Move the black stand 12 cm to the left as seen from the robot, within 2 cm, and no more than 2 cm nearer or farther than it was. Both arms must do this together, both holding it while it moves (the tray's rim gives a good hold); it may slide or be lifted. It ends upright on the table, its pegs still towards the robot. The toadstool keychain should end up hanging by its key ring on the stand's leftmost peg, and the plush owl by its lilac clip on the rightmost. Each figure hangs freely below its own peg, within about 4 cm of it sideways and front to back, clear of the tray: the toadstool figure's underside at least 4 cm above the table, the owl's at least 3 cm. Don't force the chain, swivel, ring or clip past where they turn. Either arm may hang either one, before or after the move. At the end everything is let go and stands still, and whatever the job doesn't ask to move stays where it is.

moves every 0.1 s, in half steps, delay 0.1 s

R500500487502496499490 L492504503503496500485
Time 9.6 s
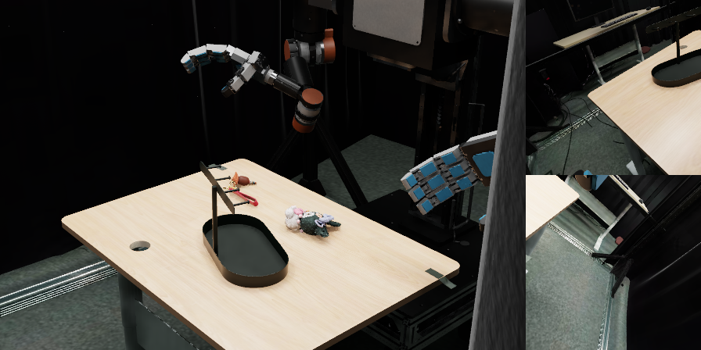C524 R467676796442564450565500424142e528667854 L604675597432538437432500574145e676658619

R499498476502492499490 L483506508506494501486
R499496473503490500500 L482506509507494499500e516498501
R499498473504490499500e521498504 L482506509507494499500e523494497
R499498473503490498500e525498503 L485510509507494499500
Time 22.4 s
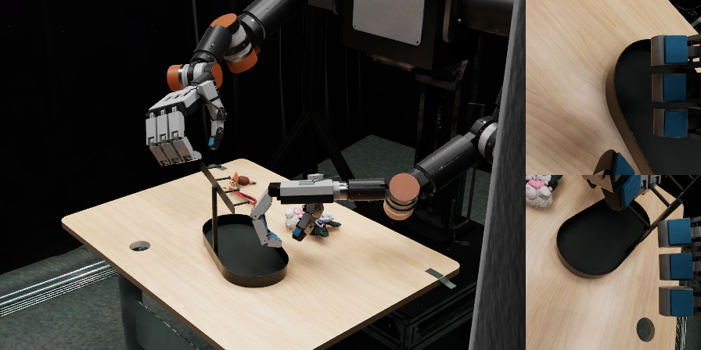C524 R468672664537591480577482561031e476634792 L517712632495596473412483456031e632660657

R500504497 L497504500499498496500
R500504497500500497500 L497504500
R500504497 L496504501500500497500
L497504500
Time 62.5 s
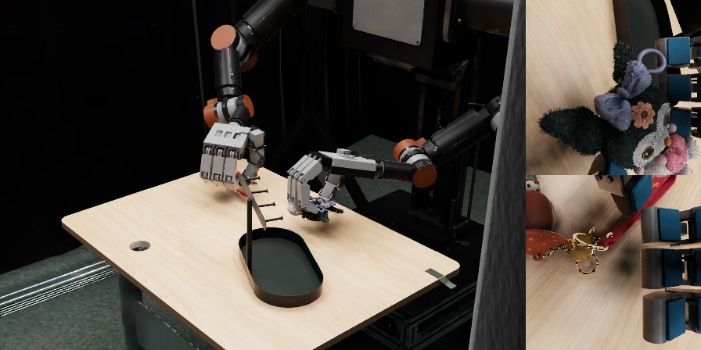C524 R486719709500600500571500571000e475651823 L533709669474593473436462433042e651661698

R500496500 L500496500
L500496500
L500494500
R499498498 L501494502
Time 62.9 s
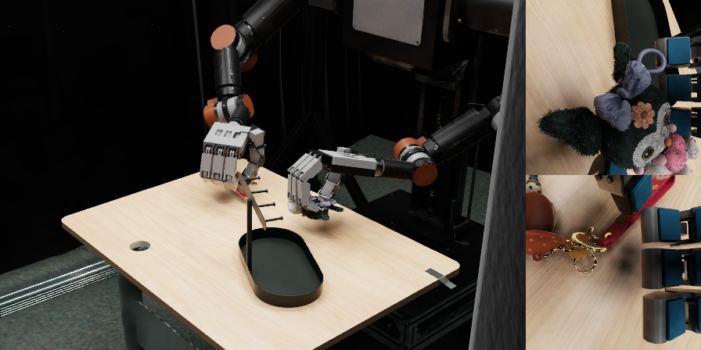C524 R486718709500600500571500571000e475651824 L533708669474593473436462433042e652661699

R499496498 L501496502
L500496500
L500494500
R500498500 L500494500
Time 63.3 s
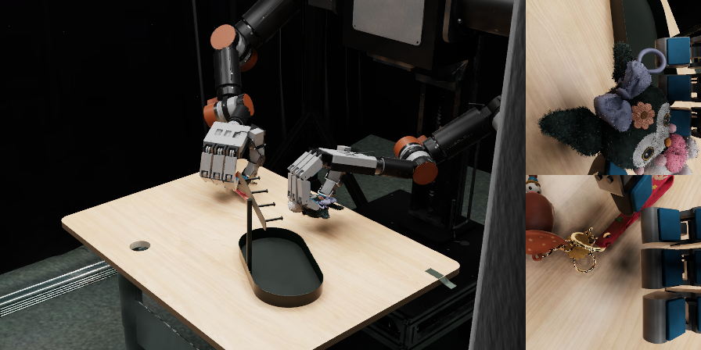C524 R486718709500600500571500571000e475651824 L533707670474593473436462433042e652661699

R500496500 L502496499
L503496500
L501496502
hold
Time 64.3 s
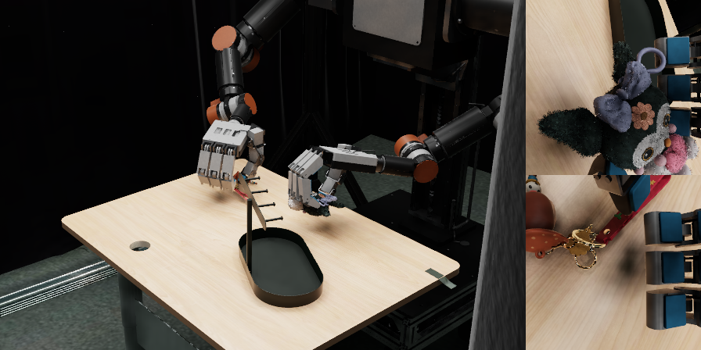C524 R484717710499600500575500567010e477653825 L534706670473593473436462433041e653661700

R503500508499524496515
R504510505499512498507
R506520501
R502520499
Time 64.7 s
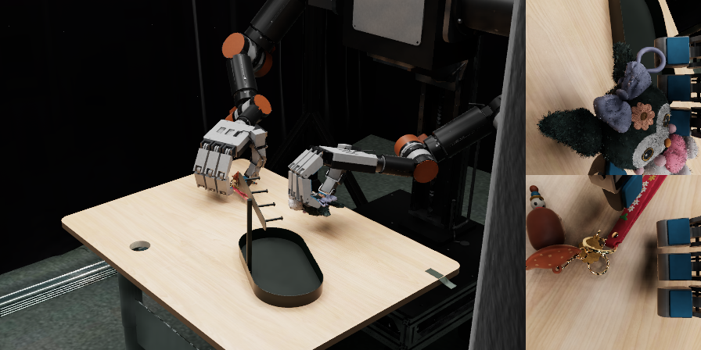C524 R485719711500600500583500556028e483658827 L534706670474593473436462433041e653661700

R500518500
R500512500
R500510500
R500508500500500500492
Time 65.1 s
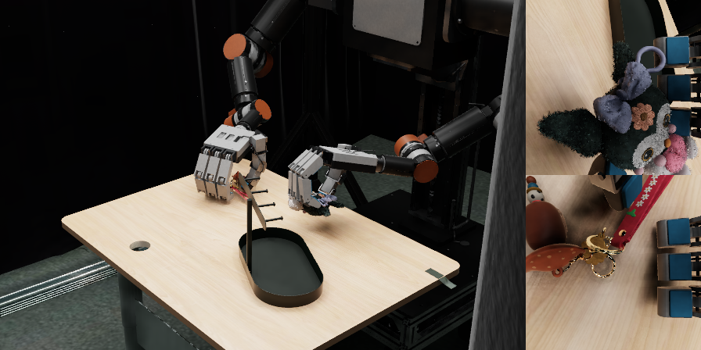C524 R485722711500600500583500556028e484658825 L534706670474593473436462433041e653661700

R502508499500500500492
R502508499500500500489
R500508500500500500493
R500506500500500500492
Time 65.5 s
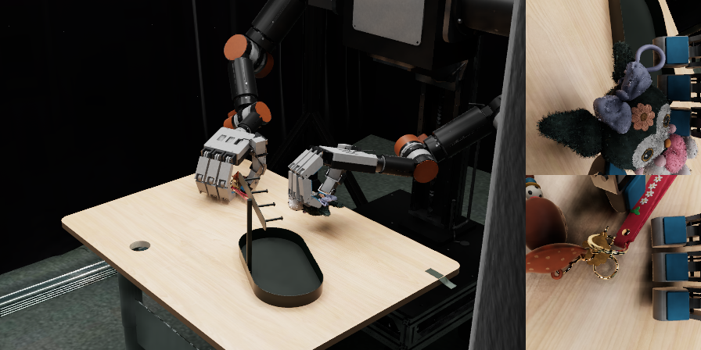C524 R485724711500600500583500556014e485658824 L534706670474593473436462433040e653661700

R500506500
R500506500500500500494
R500504500 L500500500500500500484
R501502502
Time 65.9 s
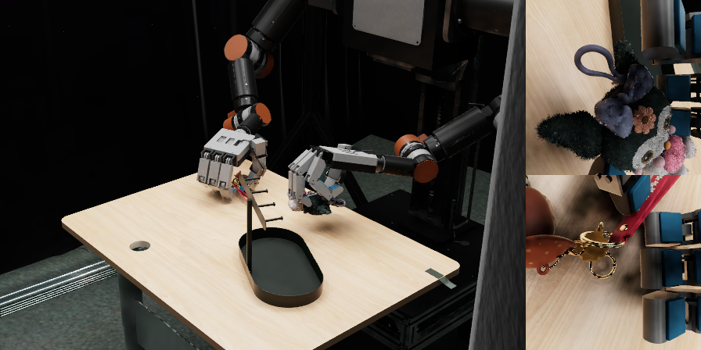C524 R485724711500600500583500556000e485658824 L534706670473593473436462433021e653661700

hold
hold
hold
R501496502
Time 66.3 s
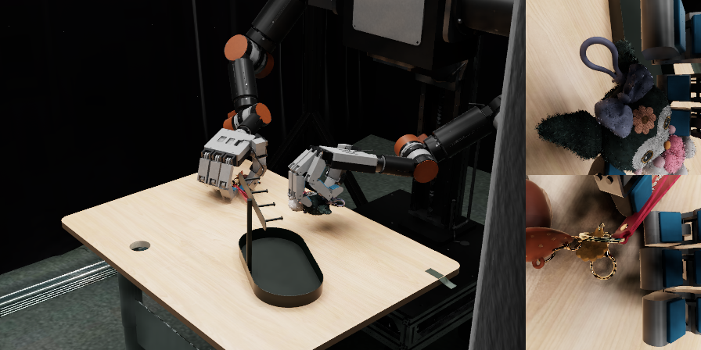C524 R485724711500600500583500556000e485658824 L534706670473593473436462433019e653661700

R501492502
R500490500
R500490500
R500490500
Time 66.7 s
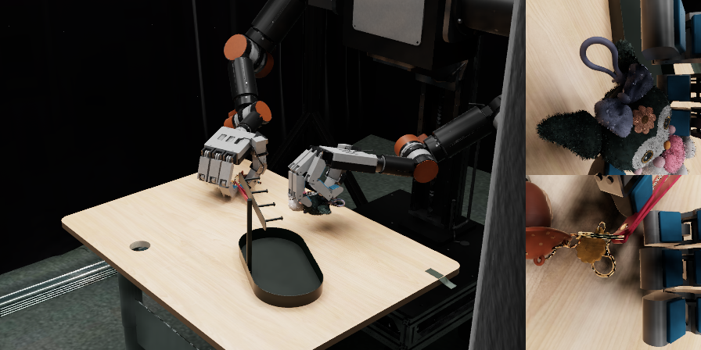C524 R485723711500600500583500556000e485658825 L534706670473593473436462433019e653661700

R500490500
R500492500
R500492500
R500492500
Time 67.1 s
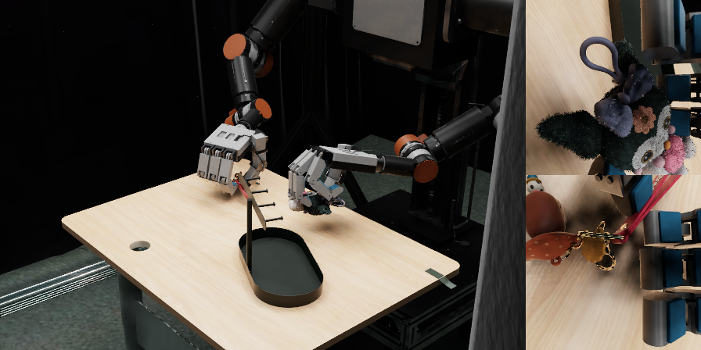C524 R485721711500600500583500556000e484658826 L534706670473593473436462433019e653661700

R500494500
R500494500
R500496500
R500496500
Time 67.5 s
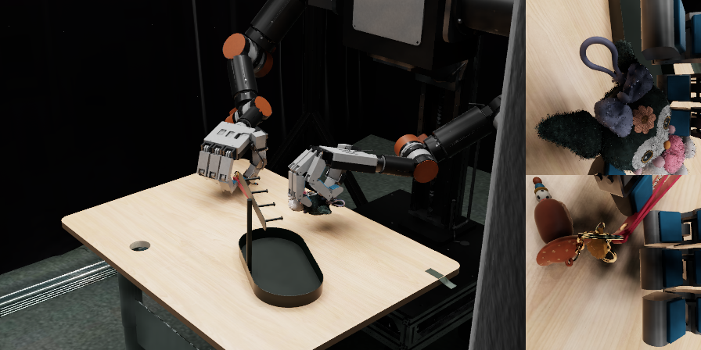C524 R485719711500600500583500556000e484658826 L534706670473593473436462433019e653661700

R500496500
R500496500
R500494500
R500494500
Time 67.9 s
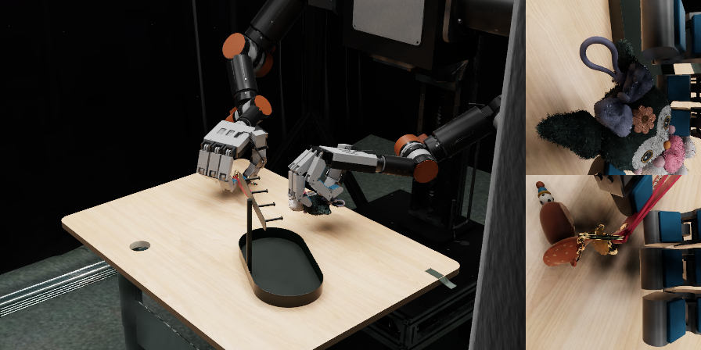C524 R485718711500600500583500556000e483658827 L534706670473593473436462433019e653661700

R500496500
R501496502
R501496502
R500496500
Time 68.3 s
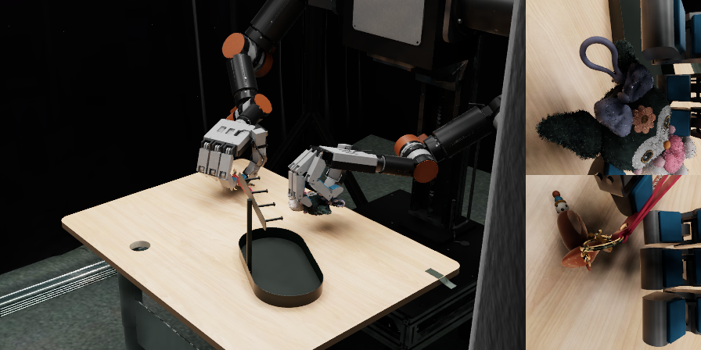C524 R485717711500600500583500556000e483658827 L534706670473593473436462433019e653661700

hold
hold
hold
hold
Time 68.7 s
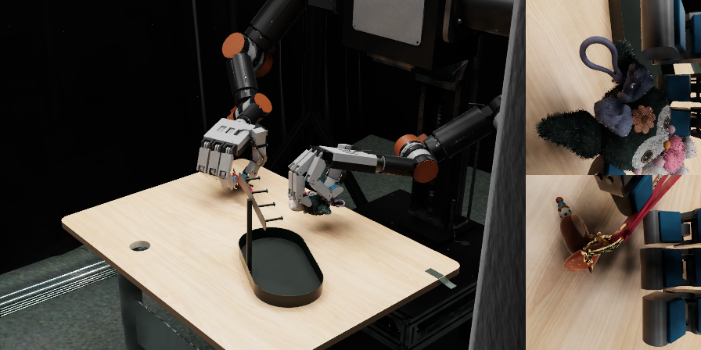C524 R485717711500600500583500556000e483658827 L534706670473593473436462433019e653661700

hold
hold
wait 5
R498488504494502495500 L498500497496506498500
R496476508485502491500 L494498492492514499500
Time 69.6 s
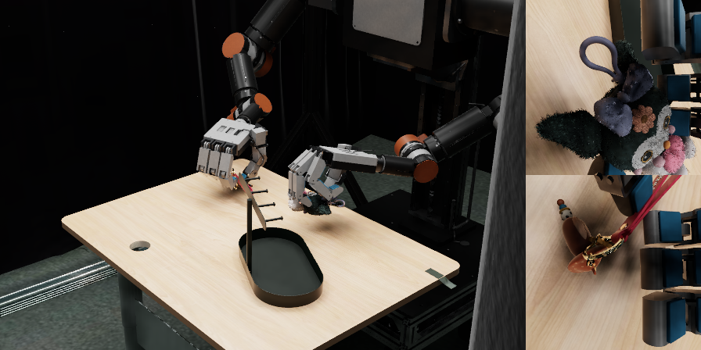C524 R485716711501600499583500556000e483658828 L533706670474593473435462434019e653661699

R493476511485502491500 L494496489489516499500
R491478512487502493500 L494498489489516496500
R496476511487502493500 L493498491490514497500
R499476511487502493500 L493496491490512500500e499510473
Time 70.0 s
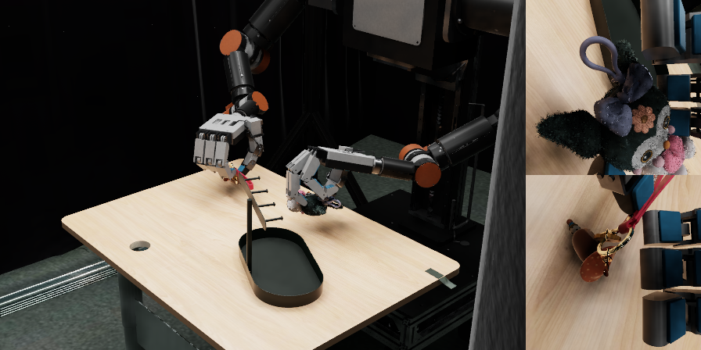C524 R484711713508599488584500555000e481657832 L532705668472591470427459445019e655665691

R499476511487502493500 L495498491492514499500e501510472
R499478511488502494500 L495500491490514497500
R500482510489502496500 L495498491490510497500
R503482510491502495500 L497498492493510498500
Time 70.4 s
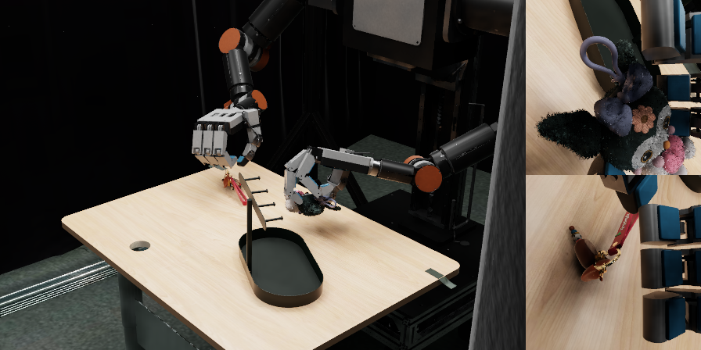C524 R484706715513597478584501553000e480656836 L531705666470589467422457455019e655667684

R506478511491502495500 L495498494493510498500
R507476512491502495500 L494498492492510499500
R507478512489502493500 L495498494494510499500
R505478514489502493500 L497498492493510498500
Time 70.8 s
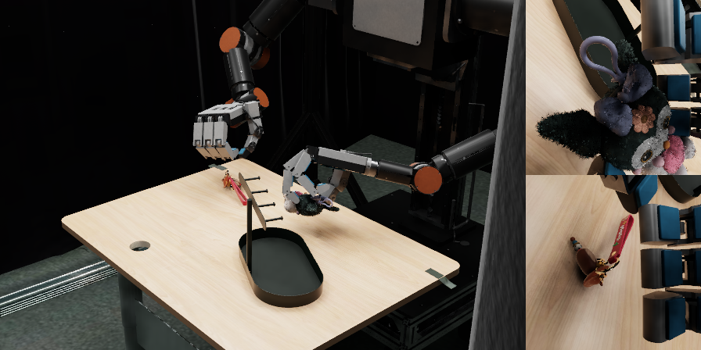C524 R485701717517594470585501552000e480656840 L530705665469588465418456463019e655668678

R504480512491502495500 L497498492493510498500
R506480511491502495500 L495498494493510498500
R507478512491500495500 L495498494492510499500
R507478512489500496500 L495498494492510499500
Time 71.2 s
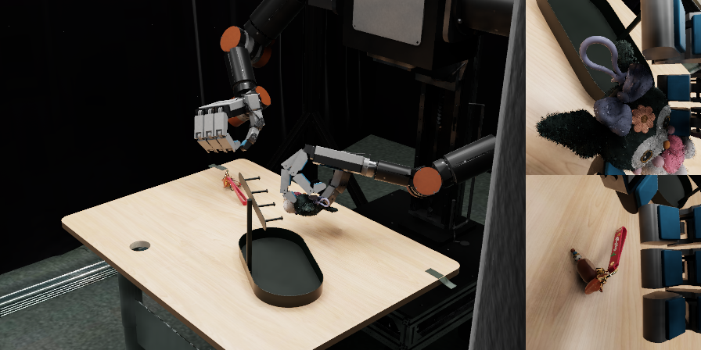C524 R486696720521591463586501551000e481656843 L529704664467587463415456472019e655669671

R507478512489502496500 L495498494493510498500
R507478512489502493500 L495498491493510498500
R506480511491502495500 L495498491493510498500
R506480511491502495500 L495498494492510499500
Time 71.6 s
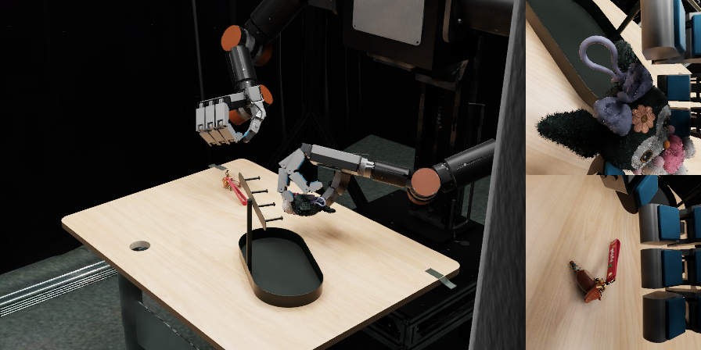C524 R487691722524586455587502550000e481656846 L528704663466586461412456480019e654669663

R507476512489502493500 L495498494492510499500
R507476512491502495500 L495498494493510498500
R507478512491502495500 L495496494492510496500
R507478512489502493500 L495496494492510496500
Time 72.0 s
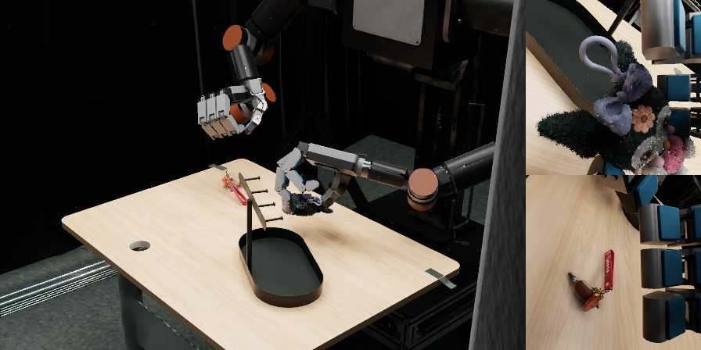C524 R489686725527581449587502548000e482656848 L527704662464584460410457490019e652668657

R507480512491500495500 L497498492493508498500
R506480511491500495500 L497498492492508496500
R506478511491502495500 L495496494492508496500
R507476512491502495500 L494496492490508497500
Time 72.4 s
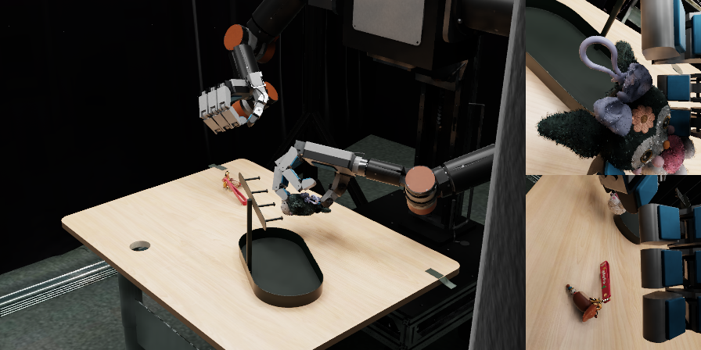C524 R490681727530576442588501548000e483657850 L527703660464583457409459498020e650666650

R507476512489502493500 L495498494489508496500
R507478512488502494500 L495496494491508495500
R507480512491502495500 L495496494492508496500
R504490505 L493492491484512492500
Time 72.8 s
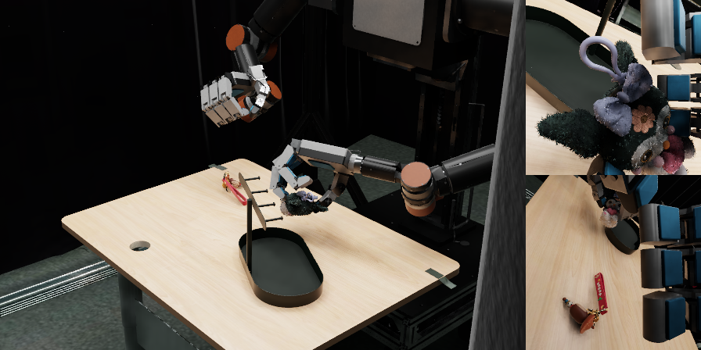C524 R492676730532570436589501546000e485657852 L526703659464581454407463506020e647663644

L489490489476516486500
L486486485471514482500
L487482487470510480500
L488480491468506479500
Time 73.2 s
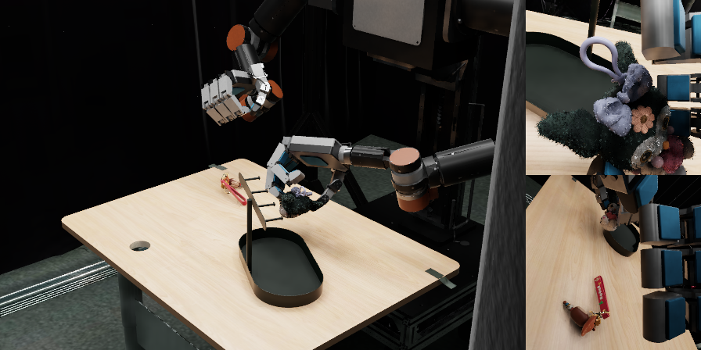C524 R492675730533569435589501546000e485657852 L524701658469577444405477521020e640655633

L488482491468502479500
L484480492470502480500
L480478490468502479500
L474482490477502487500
